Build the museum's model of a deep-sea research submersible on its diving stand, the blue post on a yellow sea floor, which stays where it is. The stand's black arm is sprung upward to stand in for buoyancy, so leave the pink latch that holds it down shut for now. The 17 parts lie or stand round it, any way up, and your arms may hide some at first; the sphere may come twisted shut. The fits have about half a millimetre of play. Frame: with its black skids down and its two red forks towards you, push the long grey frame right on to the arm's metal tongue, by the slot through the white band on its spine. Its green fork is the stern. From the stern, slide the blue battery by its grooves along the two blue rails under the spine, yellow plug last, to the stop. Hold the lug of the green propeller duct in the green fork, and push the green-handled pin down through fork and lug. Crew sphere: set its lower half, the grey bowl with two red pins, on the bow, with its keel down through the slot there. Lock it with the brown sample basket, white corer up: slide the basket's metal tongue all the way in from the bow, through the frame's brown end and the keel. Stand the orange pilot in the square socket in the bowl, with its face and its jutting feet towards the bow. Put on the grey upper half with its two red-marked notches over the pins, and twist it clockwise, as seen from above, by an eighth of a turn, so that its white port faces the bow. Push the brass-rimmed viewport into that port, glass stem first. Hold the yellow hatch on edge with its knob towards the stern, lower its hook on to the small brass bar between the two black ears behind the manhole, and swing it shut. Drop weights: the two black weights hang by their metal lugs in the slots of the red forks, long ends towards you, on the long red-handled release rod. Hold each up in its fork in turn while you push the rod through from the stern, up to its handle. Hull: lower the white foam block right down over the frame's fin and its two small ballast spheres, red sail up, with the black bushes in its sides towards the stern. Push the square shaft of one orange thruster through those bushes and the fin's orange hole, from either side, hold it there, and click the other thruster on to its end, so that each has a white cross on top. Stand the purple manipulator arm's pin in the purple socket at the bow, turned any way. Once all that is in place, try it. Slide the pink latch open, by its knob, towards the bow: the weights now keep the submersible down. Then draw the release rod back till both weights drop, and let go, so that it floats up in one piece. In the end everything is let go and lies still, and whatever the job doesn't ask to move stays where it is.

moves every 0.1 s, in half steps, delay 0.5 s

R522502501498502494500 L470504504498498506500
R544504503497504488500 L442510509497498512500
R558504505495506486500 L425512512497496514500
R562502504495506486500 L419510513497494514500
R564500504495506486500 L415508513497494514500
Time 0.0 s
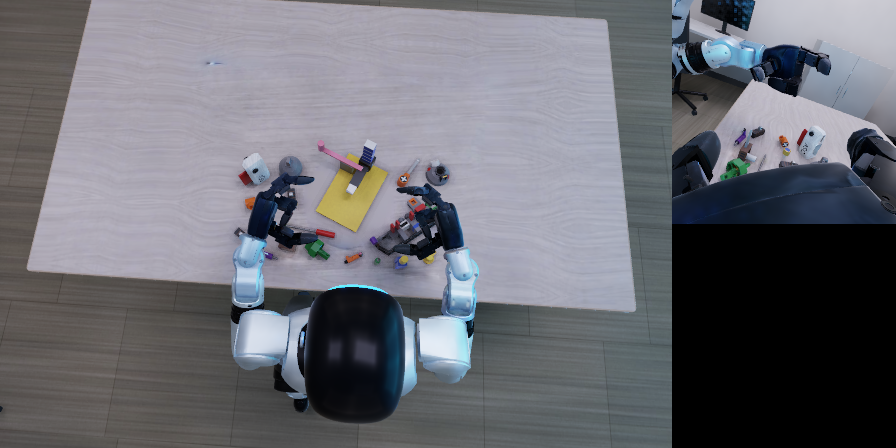C577 R530686297400506505503465594097e558706231 L488680301600499504495460592094e456707237

R558502505497506488500 L420508511497496512500
R560500505497506488500 L419508513497494512500
R562500504497506486500 L417508513499494514500
R560498505497506486500 L421506513499494514500
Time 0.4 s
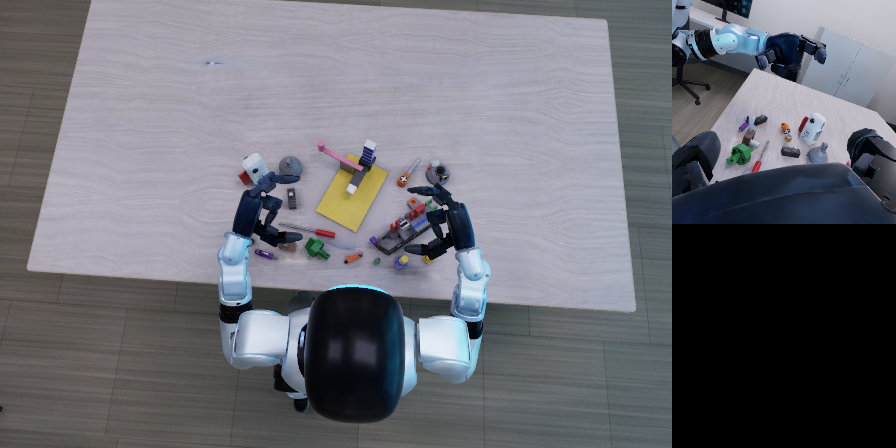C577 R538687298401514507502467594097e561705231 L478683303600507505498462593094e452705238

R556498505499506488500 L422506510499496514500
R554496505499506488500 L426504510499496512500
R550496503499506488500 L430502510501494512500
R542494504501504490500 L444500507501494510500
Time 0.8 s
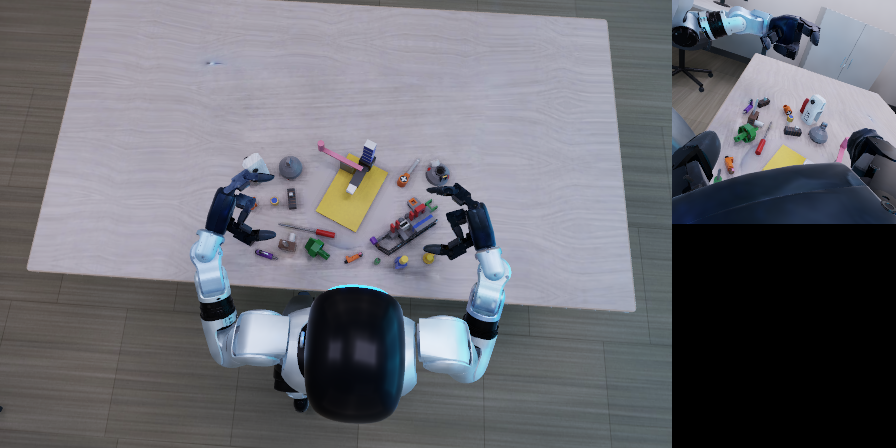C577 R548689298403522508502470595097e566702232 L465685305598516507499465594094e446702239

R534494502502504494500 L452500507501494510500
R530494502502504494500 L460498506500496508500
R526494502502504494500 L464496506502496508500
R522494503502504494500 L468496504502496506500
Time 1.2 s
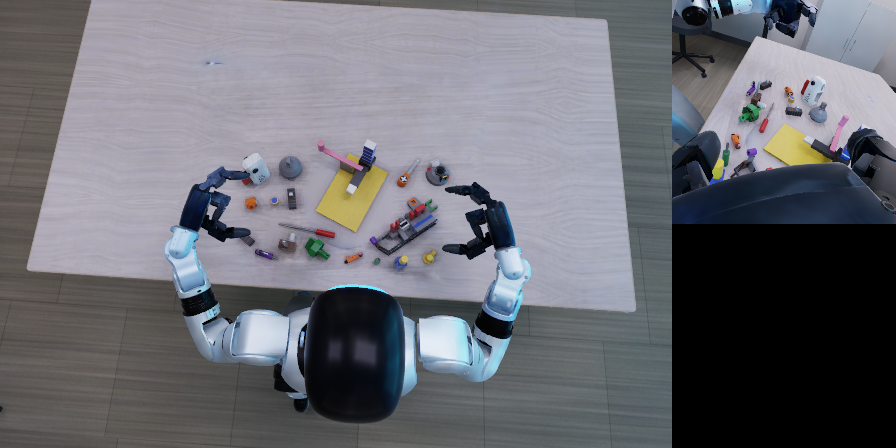C577 R556689299405529510502472596097e569700232 L453687306597523507501467594094e442699241

R520494503502504494500 L472496504502496506500
R520494503502502494500 L474494503502496506500
R520494503 L474492503502498506500
R520494503502504496500 L474492503502498506500
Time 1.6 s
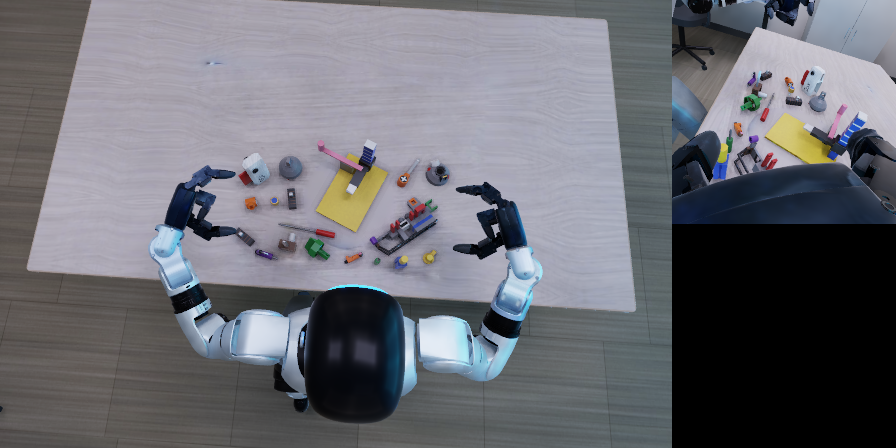C577 R560690299406532511502473596097e571699233 L447688307596527508501468595094e439697243

R516492503502504496500 L480492503502496506500
R512492501 L486492501
R510492501 L490492501
R510494501 L492490500
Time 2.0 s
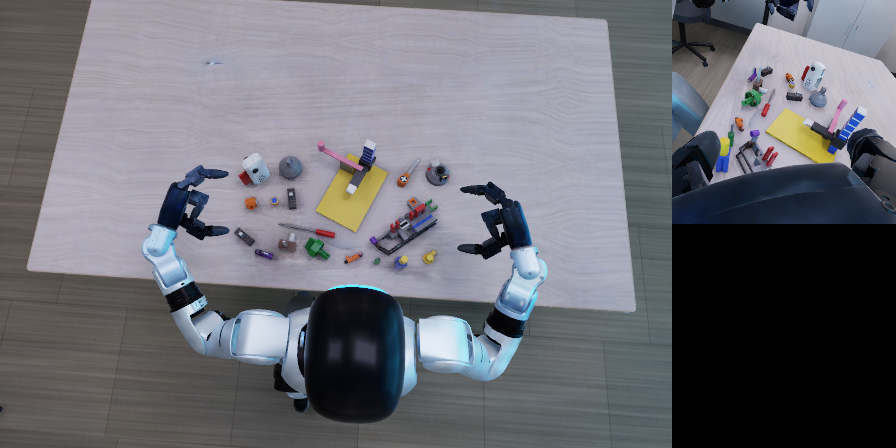C577 R562690299406534511501474596097e572698233 L444689308595529509501469595094e438697244

R510494501 L492490500
R510494501 L492490500
R508492502 L492490500
R508492502 L492490500
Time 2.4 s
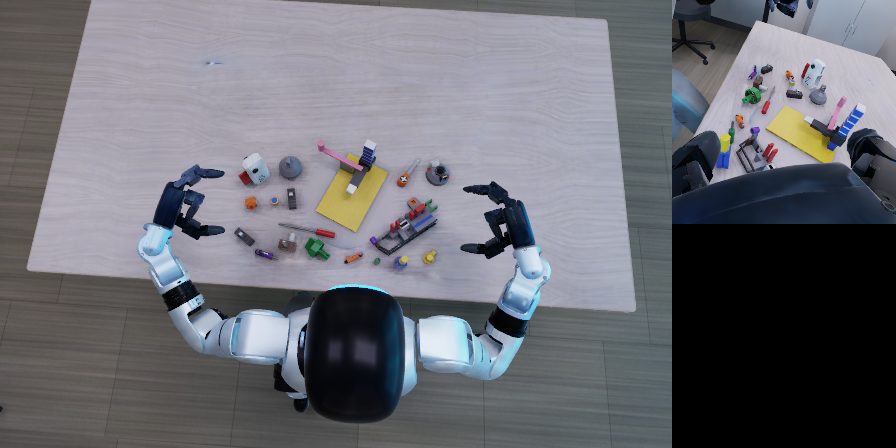C577 R563690299407534511502474596097e573698233 L442689308595531509501469595094e438696245

R506494502 L492490500
R506494502 L494492502
R504496502 L496496502
R504496502
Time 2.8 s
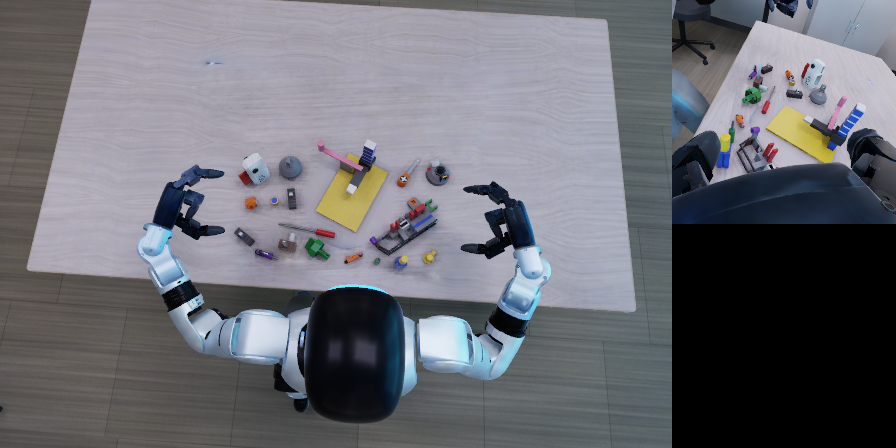C577 R564689299407535511502474596097e573698233 L442689308595531509501469595094e438696245

R504496502
R504496502
R504496502
R504496502
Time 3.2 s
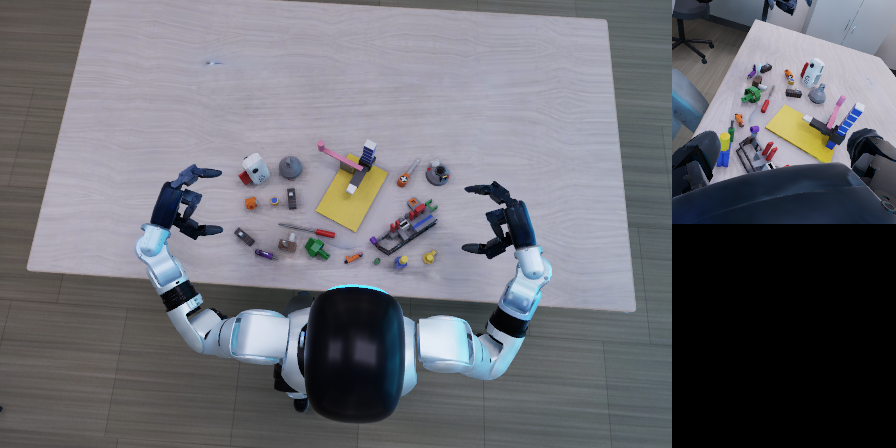C577 R564689299407535512502473596097e573698233 L442688308594532510500468595094e438696245

R504496500
hold
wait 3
L528512500498508504492
L556524501499516510492
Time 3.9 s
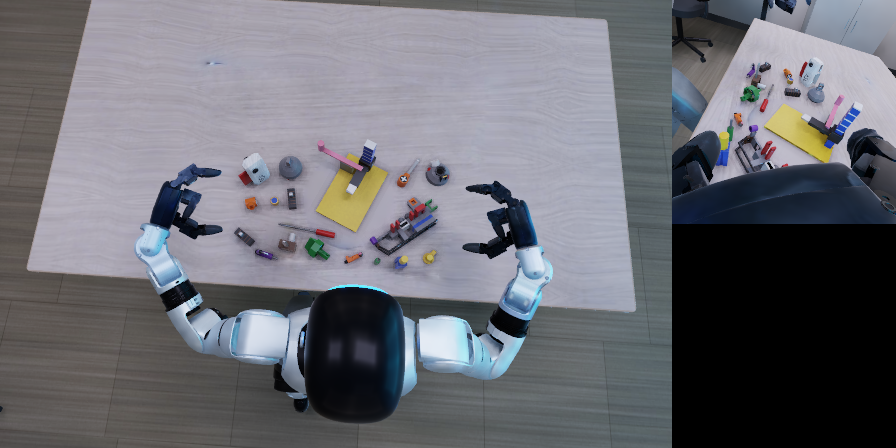C577 R564689299407535512503473596097e573697233 L441688308594532511500468595094e438696245

L556522499499516510494
L560526499499518510489
L568530500499518512491
L578536502499522514493
L582534501499524516489
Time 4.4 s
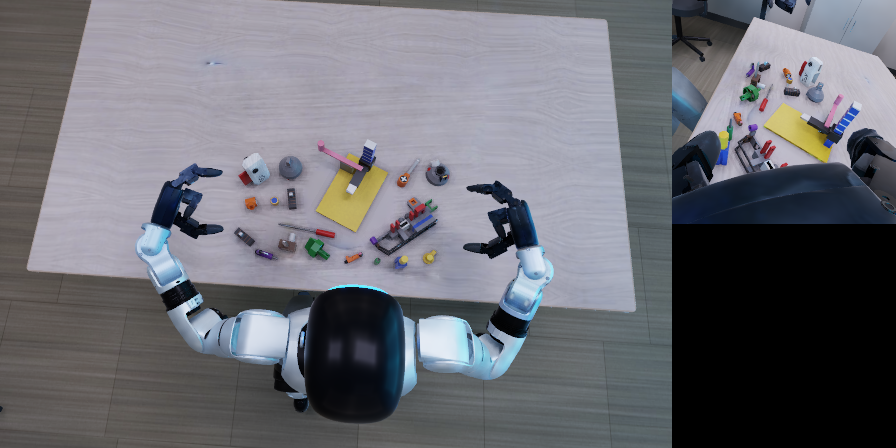C577 R564689299407535513503473596097e573697233 L445689308594534508504468595091e438696245

L582536499499524516490
L582536499497522514493
L584536499497522514489
L586536499499522514490
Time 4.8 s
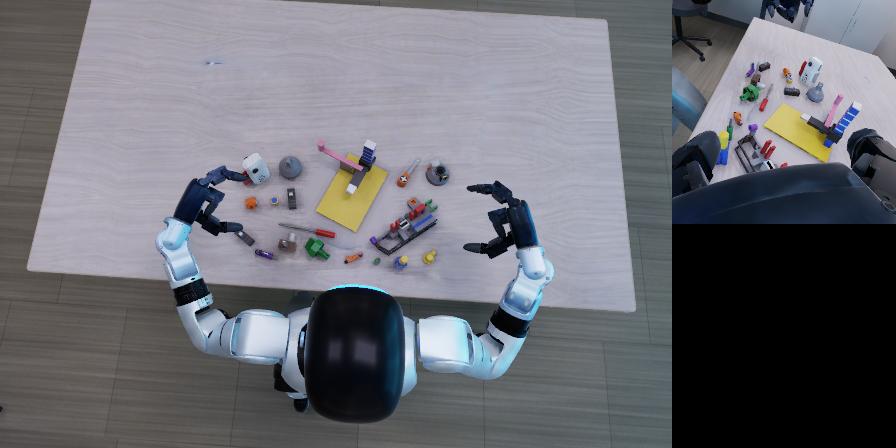C577 R564689299407536513503473596097e573697233 L456694309591540498516469594082e440698245

L584536497499522514493
L584536497497524514489
L584536497497524514491
L584536499497522514493
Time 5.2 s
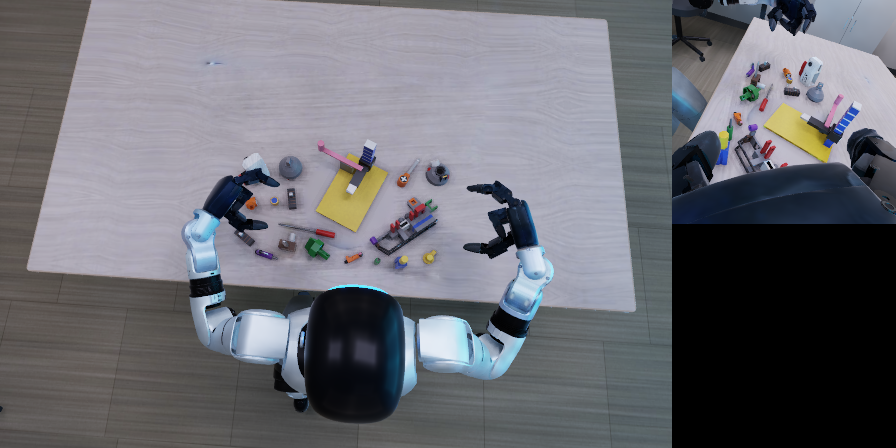C577 R564689299407535513503473596097e573697233 L469699309586549486531472591072e443700248

L584538497497522514488
L584540497497522516490
L584538497497522514493
L584538497495522514489
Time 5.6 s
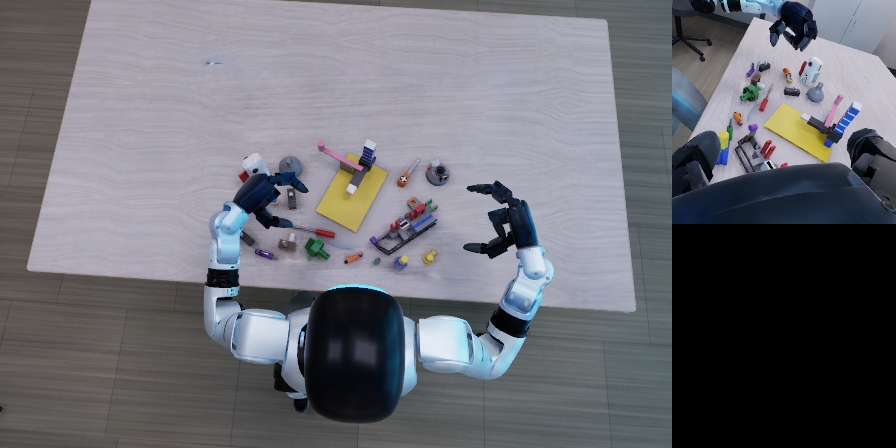C577 R564689299407535513503473596097e573697233 L483705310579556475545476586061e446701252

L584538497497522514490
L584538495497524516493
L584538493497524516500
L584538495497524516500
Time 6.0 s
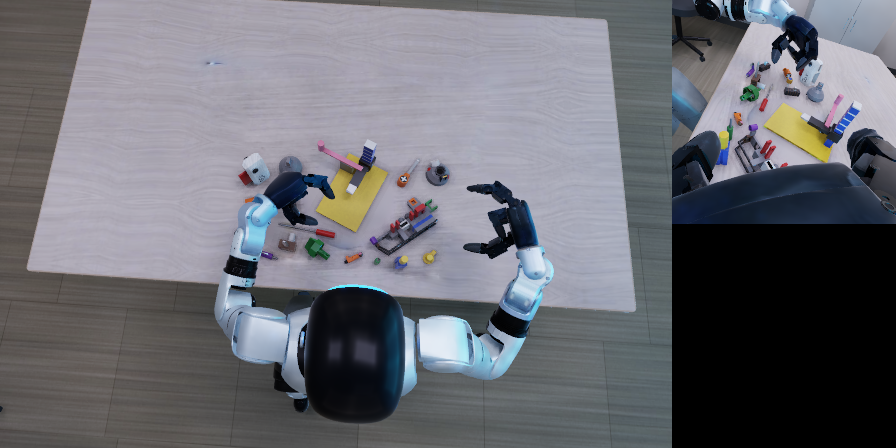C577 R564689299407535513503473596097e573697233 L496710310570563466557481580051e451703258

L584538493497524516500
L582536493497524516500
L576532492499522514500
L564530492499520514500
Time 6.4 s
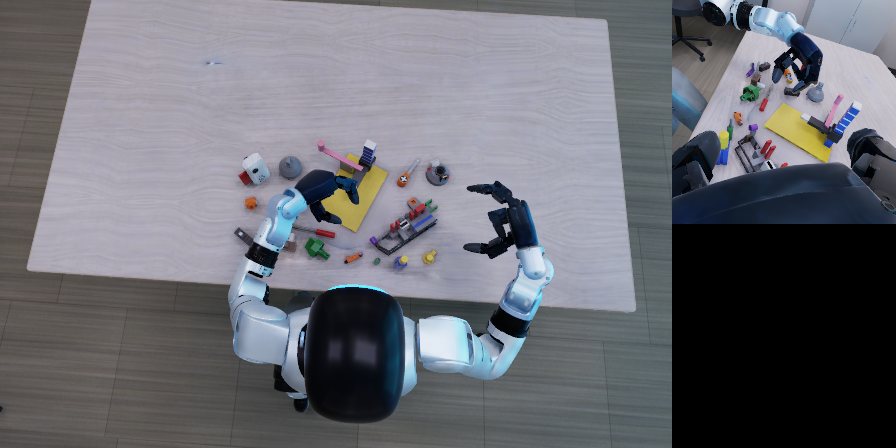C577 R564689299407535513503473596097e573697233 L510716311559568457568487572043e458702265

L554524493499518512500
L540514492500514508500
L533514490500510504500
L531510488502508502500
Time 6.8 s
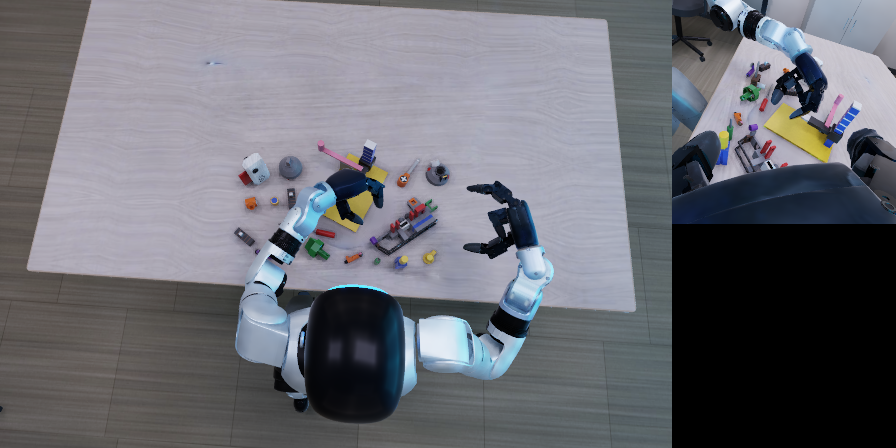C577 R564689299407536513503473596097e573697233 L523722311547572449577495564043e466701272

L531508488502508502500
L529506488502508500500
L527504490502508500500
L527504490502508500500
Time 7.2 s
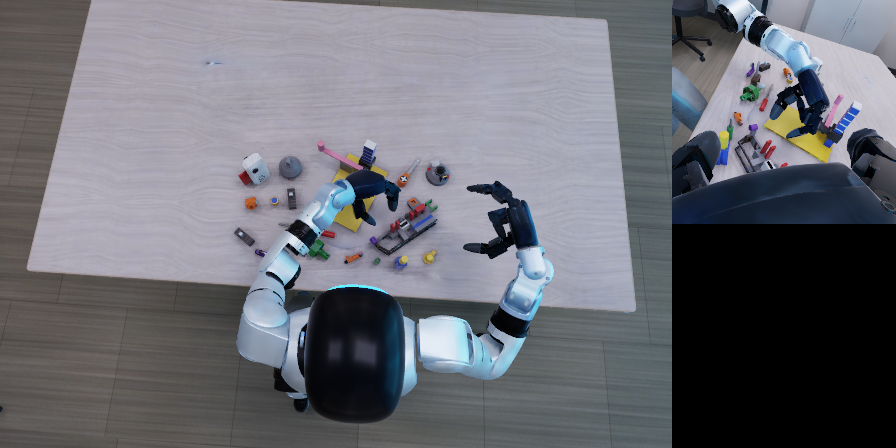C577 R564689299407536513503473596097e573697233 L529726311539574446581500559043e472698276

L527504488502508502500
L525502491502506502500
L520498491502506500500
L516494493
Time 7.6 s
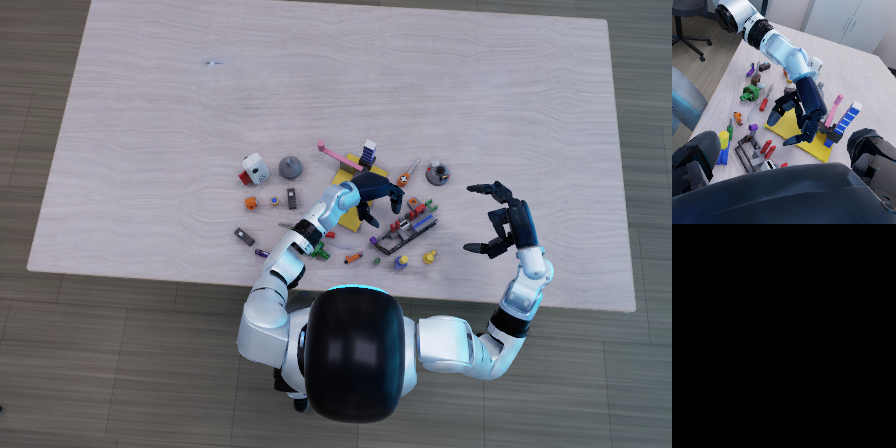C577 R564689299407536513503473596097e573697233 L531729310538574445582501558043e475698277

L516492493502506498500
L516492493502506500500
L516492493502506500500
L516490493504506498500
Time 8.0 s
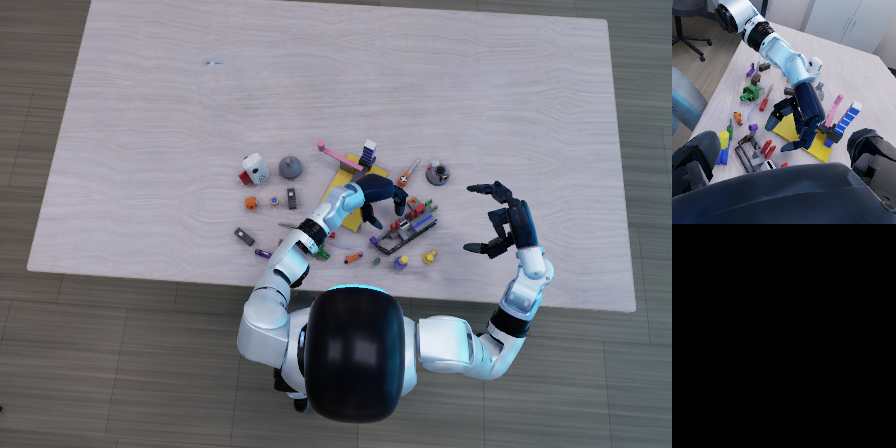C577 R564689299407536513503473596097e573697233 L533730309536575444582503557043e476697277

L516492493502506498500
L516492493502506498500
L516492493
L516490493
